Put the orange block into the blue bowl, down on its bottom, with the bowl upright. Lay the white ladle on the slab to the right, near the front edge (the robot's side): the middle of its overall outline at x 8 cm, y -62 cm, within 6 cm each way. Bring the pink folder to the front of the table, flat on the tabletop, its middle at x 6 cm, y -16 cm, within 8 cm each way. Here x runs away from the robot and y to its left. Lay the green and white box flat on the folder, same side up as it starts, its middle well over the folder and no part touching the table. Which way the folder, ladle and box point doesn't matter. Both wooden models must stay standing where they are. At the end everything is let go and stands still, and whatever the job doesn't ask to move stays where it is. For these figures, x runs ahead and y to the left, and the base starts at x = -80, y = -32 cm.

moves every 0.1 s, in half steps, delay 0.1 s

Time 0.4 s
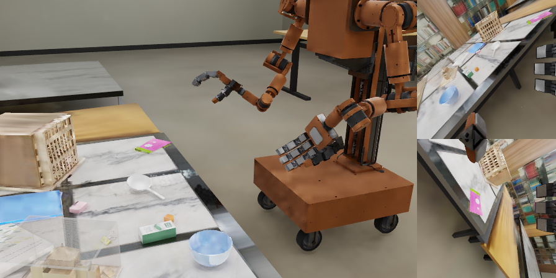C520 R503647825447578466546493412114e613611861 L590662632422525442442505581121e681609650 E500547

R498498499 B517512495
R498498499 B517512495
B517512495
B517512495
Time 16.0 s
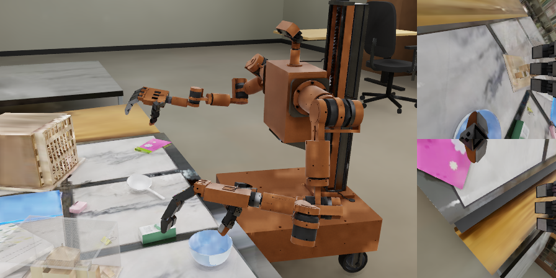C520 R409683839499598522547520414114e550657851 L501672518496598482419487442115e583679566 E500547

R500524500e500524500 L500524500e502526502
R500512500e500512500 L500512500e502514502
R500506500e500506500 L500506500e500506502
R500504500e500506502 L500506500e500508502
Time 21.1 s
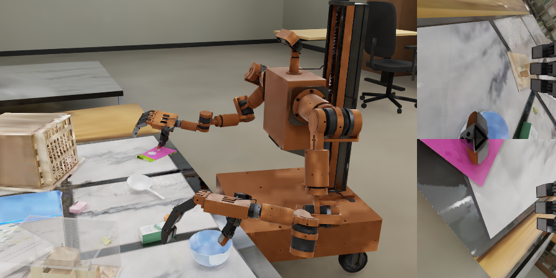C520 R424711812497597524549522416114e559679837 L501680518497598482419487443115e583688566 E500547

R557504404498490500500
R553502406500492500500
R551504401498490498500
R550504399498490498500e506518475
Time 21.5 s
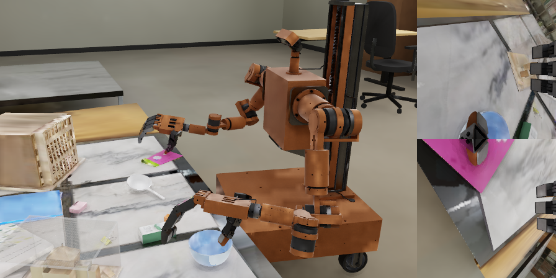C520 R436711792496597523555522419114e564683833 L501680518497598482419487443115e583688566 E500547

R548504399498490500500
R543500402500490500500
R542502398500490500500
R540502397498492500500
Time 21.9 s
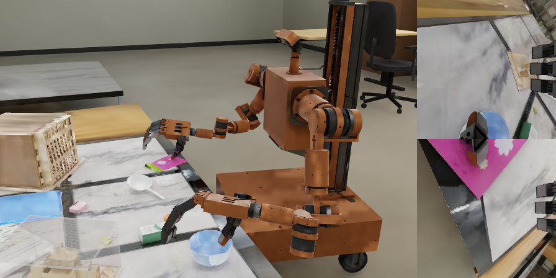C520 R445711771495597523561522423114e565687826 L501680518497598482419487443115e583688566 E500547

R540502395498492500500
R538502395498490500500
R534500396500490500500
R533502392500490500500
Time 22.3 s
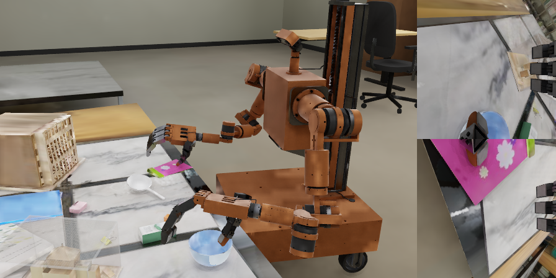C520 R453711749493597522566521428114e566692815 L501680518497598482419487443115e583688566 E500547

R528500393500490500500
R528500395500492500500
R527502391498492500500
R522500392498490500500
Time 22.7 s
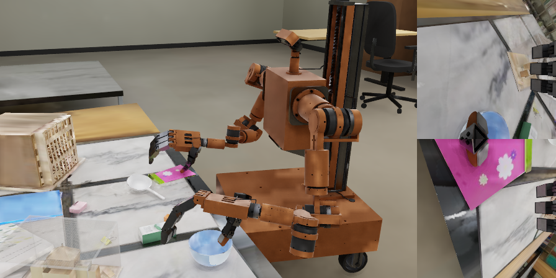C520 R459711727492597522570522432114e565695801 L501680518497598482419487443115e583688566 E500547

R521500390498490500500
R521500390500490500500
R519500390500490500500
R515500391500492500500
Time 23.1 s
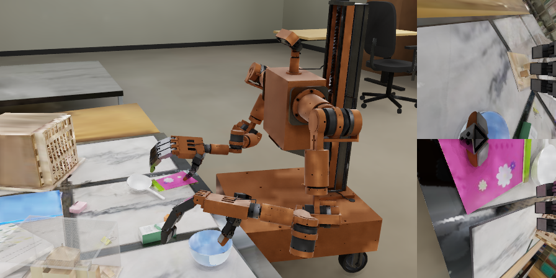C520 R464711704490597521575521437114e563695786 L501680518497598482419487443115e583688566 E500547

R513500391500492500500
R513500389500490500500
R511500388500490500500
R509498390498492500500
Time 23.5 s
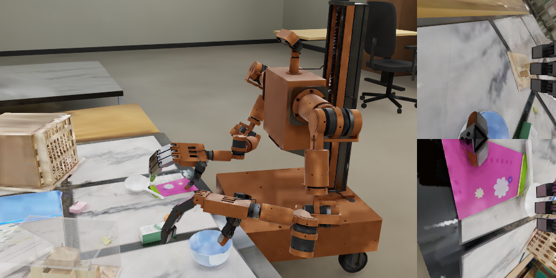C520 R466711684489597521578521441114e560692771 L500680518497598482419487443115e583688566 E500547

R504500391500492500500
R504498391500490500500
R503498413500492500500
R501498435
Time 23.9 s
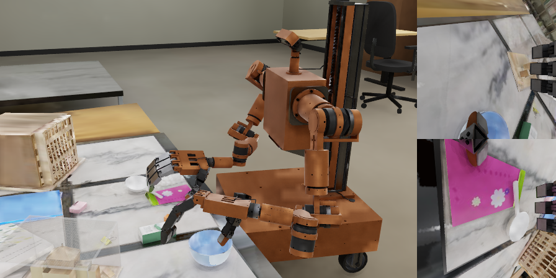C520 R468711659488598519582520447114e555685754 L500680518497598482419487443115e583688566 E500547

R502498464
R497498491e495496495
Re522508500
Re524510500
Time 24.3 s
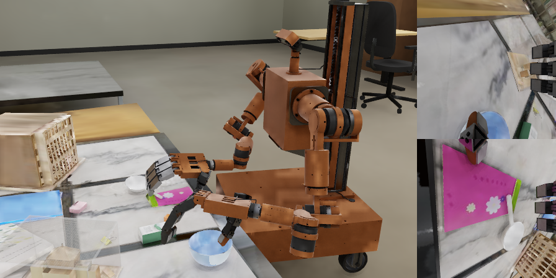C520 R468711652488598518583520448114e547680749 L501680518497598482419487442115e583688566 E500547

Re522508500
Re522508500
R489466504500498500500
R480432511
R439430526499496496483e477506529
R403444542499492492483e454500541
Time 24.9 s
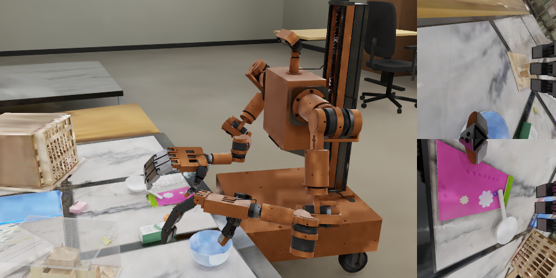C520 R464703654488597519584520450104e544680752 L501680518497598482419487442115e583688566 E500547

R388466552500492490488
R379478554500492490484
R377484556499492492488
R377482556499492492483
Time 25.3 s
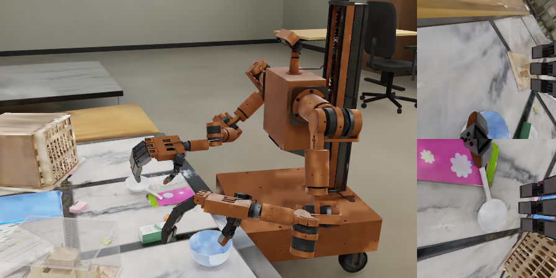C520 R441696664494598520588515455073e531677761 L501680518497598482419487442115e583688566 E500547

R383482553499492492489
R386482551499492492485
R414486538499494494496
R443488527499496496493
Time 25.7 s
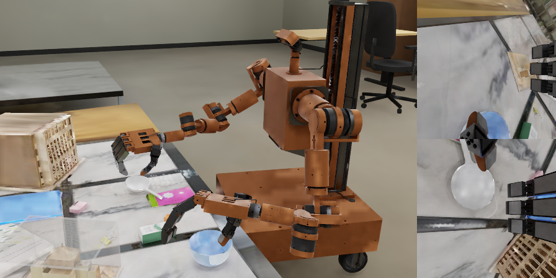C520 R417693676498598520591510459049e516669769 L501680518497598482419487442115e583688566 E500547

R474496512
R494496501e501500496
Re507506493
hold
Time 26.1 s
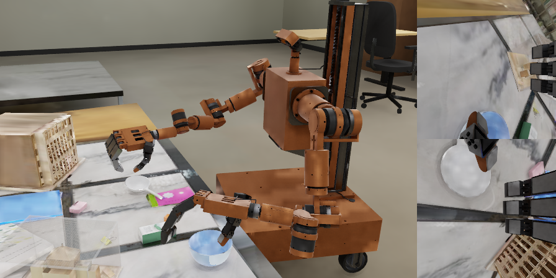C520 R411692679499598520591509461046e512665772 L501680518497598482419487443115e583688566 E500547

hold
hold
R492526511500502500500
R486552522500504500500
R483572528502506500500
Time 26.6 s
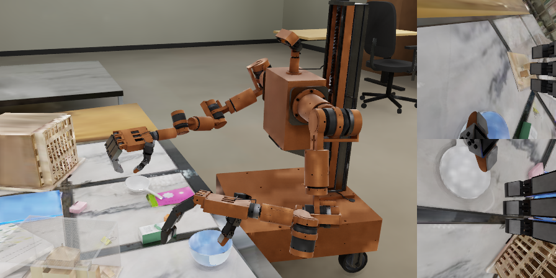C520 R411695679500598519591508460046e514666771 L501680518497598482419487443115e583688566 E500547

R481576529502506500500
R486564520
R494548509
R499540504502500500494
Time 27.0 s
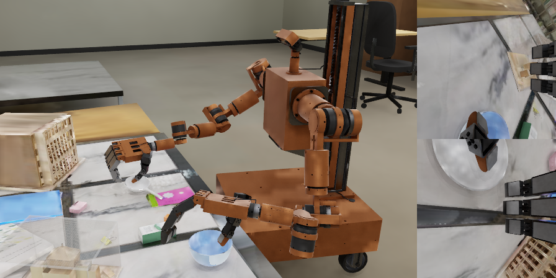C520 R407709685501598520590508457047e519670767 L500680518497598482419487443115e583688566 E500547

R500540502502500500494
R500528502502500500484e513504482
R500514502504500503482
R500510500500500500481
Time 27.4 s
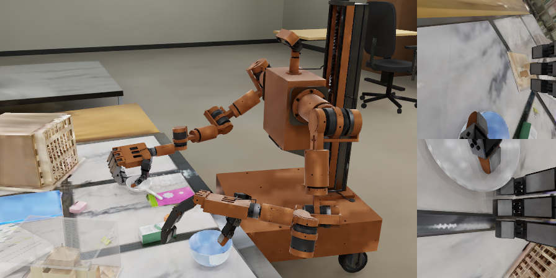C520 R407715685501598520590508457022e521671764 L501680518497598482419487443115e583688566 E500547

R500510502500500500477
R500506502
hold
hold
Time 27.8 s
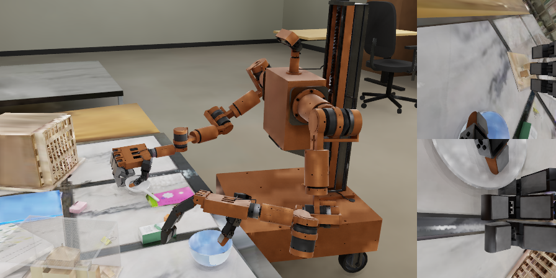C520 R407716685501598519590507457000e522671764 L501680518497598482419487443115e583688566 E500547

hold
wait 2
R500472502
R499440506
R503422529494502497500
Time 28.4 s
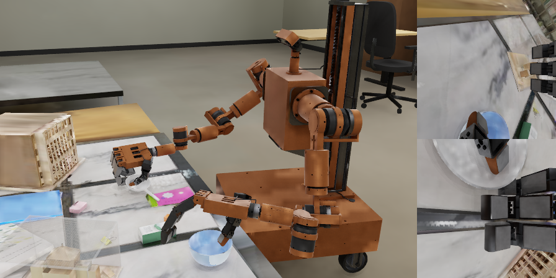C520 R407713685499597523590510458000e522671766 L501680518497598482419487443115e583688566 E500547

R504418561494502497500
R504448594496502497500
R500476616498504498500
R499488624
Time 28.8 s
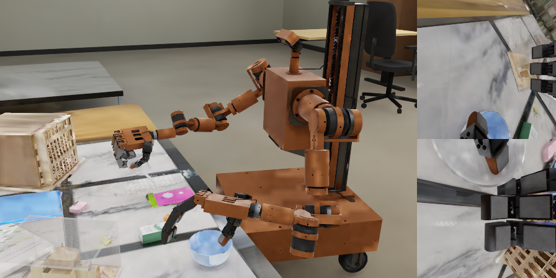C520 R408698699500598520589509456000e517672784 L501680518497598482419487442115e583688566 E500547

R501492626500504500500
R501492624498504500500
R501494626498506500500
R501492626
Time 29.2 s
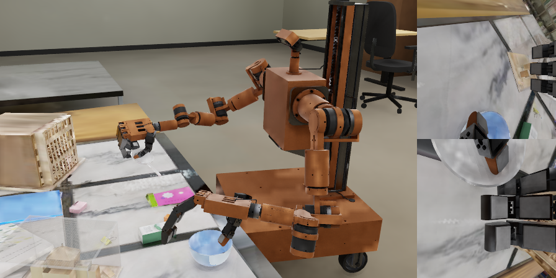C520 R408696725501598520588509453000e518672807 L501680518497598482419487442115e583688566 E500547

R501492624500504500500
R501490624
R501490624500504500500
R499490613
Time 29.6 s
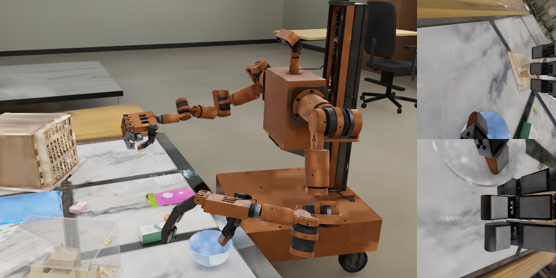C520 R408695748502598520587509451000e523668826 L501680518497598482419487442115e583688566 E500547

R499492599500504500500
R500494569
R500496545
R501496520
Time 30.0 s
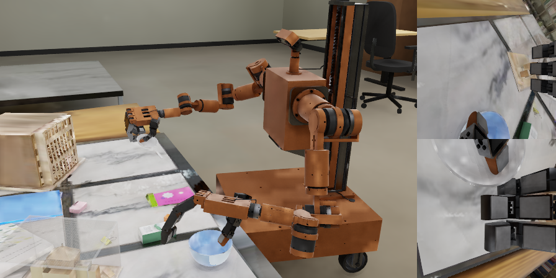C520 R408693771502598521585509449000e528662840 L501680518497598482419487443115e583688566 E500547

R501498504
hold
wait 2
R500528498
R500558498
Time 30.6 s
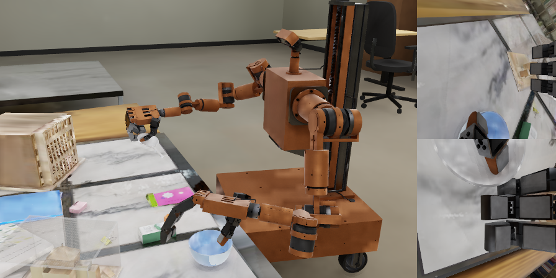C520 R408693772502598520585509449000e529662841 L500680518497598482419487443115e583688566 E500547

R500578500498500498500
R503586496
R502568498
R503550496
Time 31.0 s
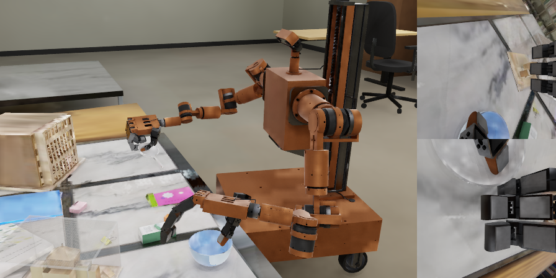C520 R408709772503598520586508449000e533669836 L500680518497598482419487443115e583688566 E500547

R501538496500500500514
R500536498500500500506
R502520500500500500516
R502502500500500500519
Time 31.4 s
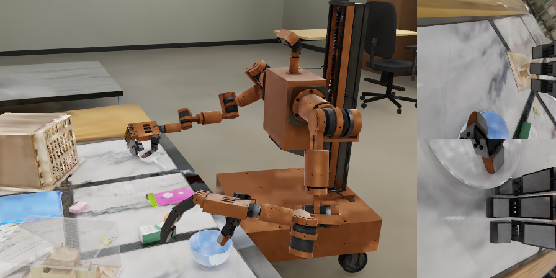C520 R408715772503598519586508449007e535673832 L500680518497598482419487443115e583688566 E500547

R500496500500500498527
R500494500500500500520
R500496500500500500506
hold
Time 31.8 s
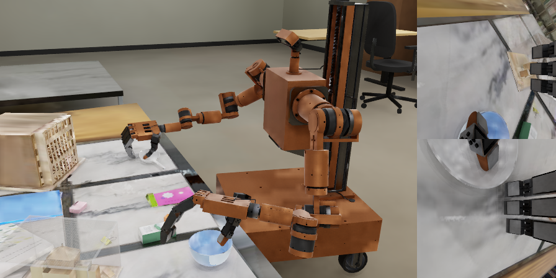C520 R408715771503598519586508449047e534673833 L500680518497598482419487443115e583688566 E500547

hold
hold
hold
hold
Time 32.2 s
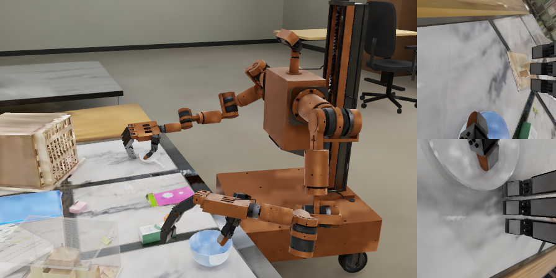C520 R409715771503598520586508449046e534673833 L500680518497598482419487443115e583688566 E500547

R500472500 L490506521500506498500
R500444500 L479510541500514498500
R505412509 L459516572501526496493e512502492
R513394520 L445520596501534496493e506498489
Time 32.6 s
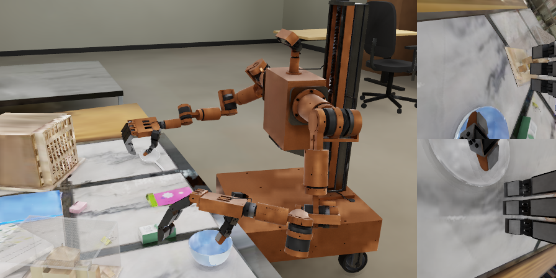C520 R409707771503598520586507449046e533668837 L497682524497598482415488449110e582687567 E500547

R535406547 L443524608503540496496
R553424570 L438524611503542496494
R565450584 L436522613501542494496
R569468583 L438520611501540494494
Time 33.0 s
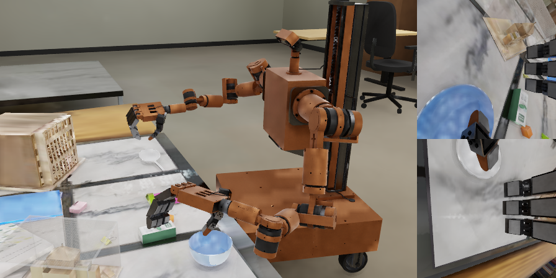C520 R417689780503598519586507450046e536656852 L485687547495599485404492475099e578685566 E500547

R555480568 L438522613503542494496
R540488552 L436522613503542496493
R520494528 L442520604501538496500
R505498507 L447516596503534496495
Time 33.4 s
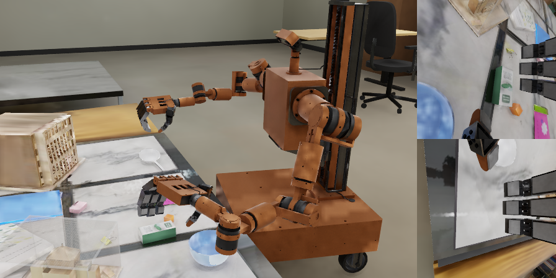C520 R427685794503598520586507449046e548648862 L471692570495599488400495505091e565678566 E500547

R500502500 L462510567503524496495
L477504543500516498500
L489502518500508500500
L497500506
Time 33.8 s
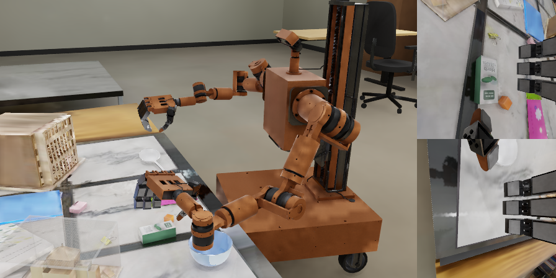C520 R428685795504598520585507448046e550648863 L464694583495599490402497521086e554670567 E500547

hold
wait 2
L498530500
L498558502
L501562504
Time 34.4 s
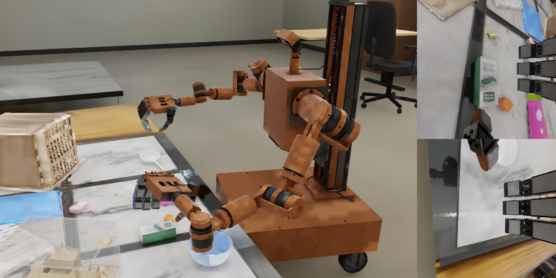C520 R428685795504598520585507448046e550648863 L463698583494599490402496522086e553669567 E500547

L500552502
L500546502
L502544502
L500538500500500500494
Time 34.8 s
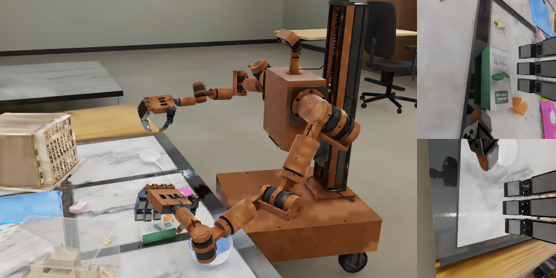C520 R428685795504598520585507448046e550648863 L463709584495599490403497522086e553669567 E500547

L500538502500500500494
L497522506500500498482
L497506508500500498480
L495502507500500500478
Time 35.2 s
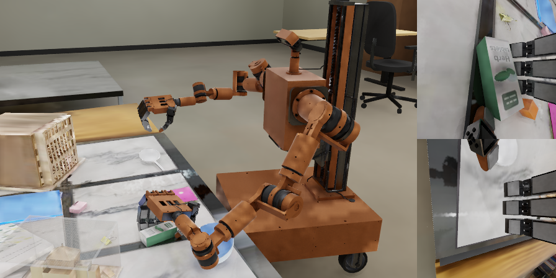C520 R428685795504598520585507448046e550648863 L463715585495599490402497522059e552667566 E500547

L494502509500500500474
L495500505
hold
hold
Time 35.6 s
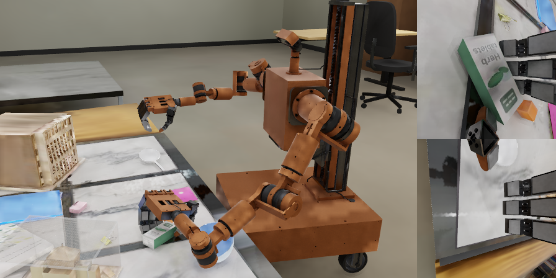C520 R428685795504598520585507449046e549648863 L462715586495599490402498522036e552668567 E500547

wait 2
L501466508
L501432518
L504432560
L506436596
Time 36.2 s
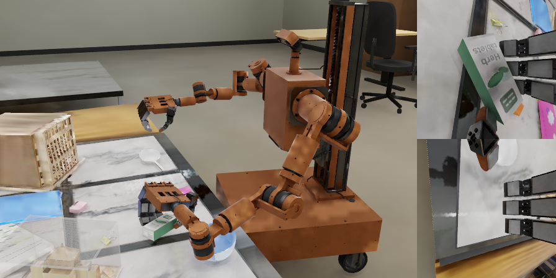C520 R428685795504598520585507449046e549648863 L462706589495599490402498521036e554671571 E500547

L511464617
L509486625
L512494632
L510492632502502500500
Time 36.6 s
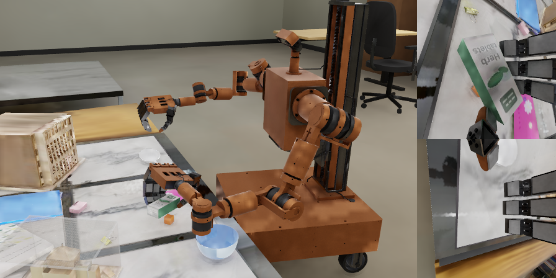C520 R428685795504598520585507449046e549648863 L464699614495599489402498521036e560679587 E500547

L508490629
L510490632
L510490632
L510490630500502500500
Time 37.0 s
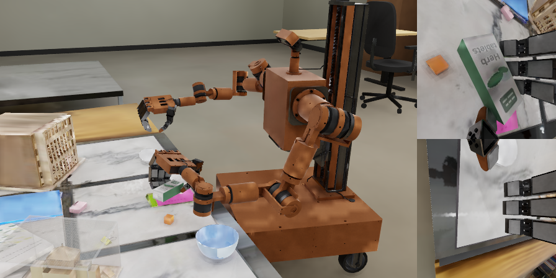C520 R428685795504598520585507449046e549648863 L466696642495599490403497522036e565682603 E500547

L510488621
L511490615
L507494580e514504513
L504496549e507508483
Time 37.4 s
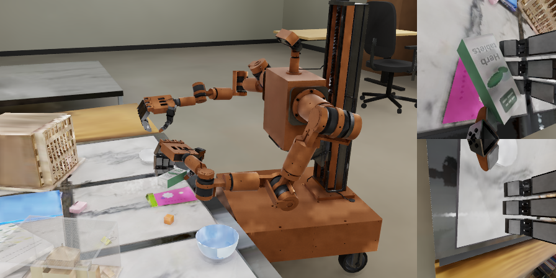C520 R428685795504598520585507449046e549648863 L468694666495599491403497524036e569681616 E500547

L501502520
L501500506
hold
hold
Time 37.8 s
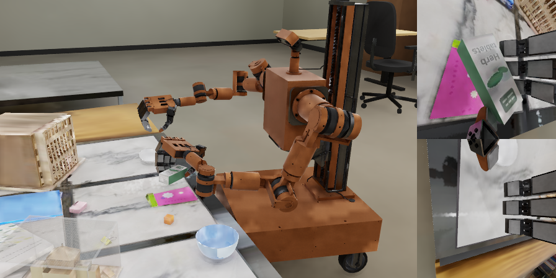C520 R428685795504598520585507449046e549648863 L469694671495599490403497523036e570682615 E500547

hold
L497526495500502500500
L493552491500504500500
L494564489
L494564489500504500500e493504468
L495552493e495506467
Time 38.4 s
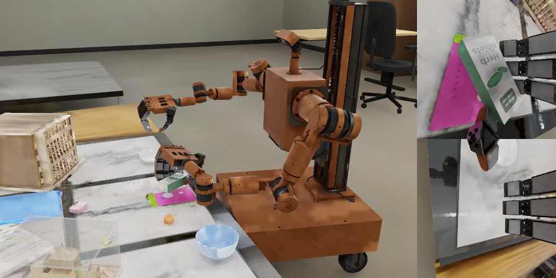C520 R428685795504598520585507449046e549648863 L467705669494599491403497526036e569682613 E500547

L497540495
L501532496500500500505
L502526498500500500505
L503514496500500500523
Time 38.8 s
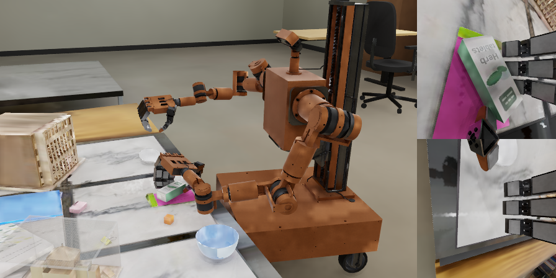C520 R428685795504598520585507449046e549648863 L467713668494599490404496527040e569683609 E500547

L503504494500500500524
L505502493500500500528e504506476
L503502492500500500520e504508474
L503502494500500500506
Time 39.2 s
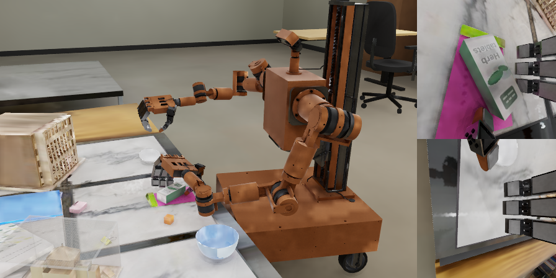C520 R428685795504598520585507449046e549648863 L467714667494599491404496526079e569683607 E500547

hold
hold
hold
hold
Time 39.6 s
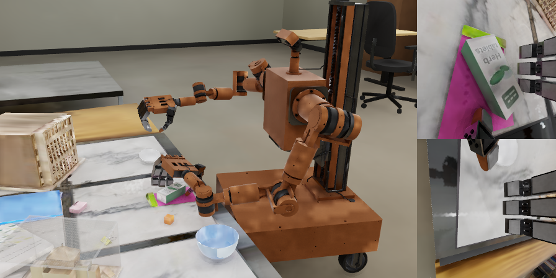C520 R428685795504598520585507449046e549648863 L468714667494599491404496526085e569684605 E500547

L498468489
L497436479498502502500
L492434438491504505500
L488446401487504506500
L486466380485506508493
